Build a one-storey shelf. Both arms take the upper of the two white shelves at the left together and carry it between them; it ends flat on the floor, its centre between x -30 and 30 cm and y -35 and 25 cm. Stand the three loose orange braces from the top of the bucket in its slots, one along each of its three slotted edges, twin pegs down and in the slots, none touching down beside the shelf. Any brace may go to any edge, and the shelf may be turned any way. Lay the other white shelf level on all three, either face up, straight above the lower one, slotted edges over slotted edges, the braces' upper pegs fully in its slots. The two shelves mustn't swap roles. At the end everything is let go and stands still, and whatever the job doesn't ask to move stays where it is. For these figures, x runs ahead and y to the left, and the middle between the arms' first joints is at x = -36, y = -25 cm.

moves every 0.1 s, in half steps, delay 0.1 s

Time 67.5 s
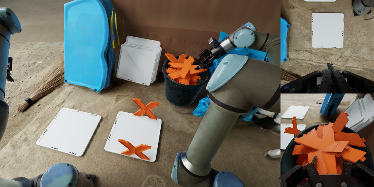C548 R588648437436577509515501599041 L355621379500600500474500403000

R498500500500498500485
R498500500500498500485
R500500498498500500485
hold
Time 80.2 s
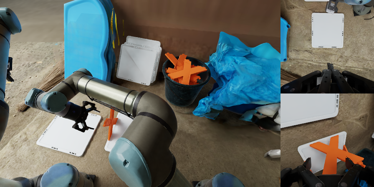C548 R446680360559580512530464588087 L355621379500600500474500403000

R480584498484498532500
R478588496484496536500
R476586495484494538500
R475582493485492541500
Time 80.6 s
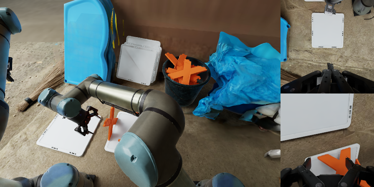C548 R442695360540591505535480592087 L355621379500600500474500403000

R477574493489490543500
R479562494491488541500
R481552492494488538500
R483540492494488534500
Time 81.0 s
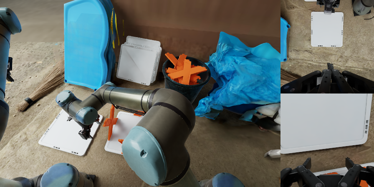C548 R438707359516599501532494595087 L355621379500600500474500403000

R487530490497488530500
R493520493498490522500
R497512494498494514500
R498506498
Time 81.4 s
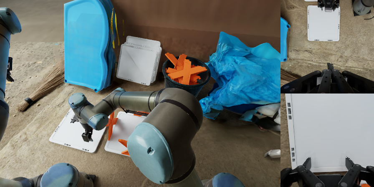C548 R436711358500600500526500597087 L355621379500600500474500403000

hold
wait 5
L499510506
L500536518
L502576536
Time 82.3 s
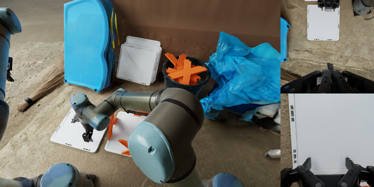C548 R436711358499600500526500597087 L355623380500600500474500403000

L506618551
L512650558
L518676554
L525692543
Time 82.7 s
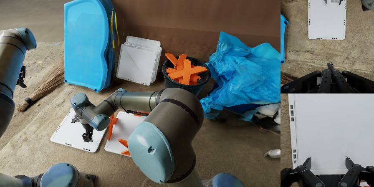C548 R436712358499600500526500597087 L357647389500600500474500403000

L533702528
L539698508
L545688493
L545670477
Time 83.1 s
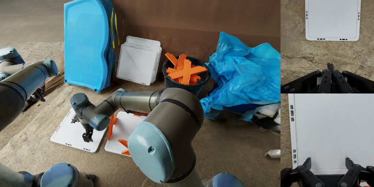C548 R436712358499600500526500597087 L363683392500600500474500403000

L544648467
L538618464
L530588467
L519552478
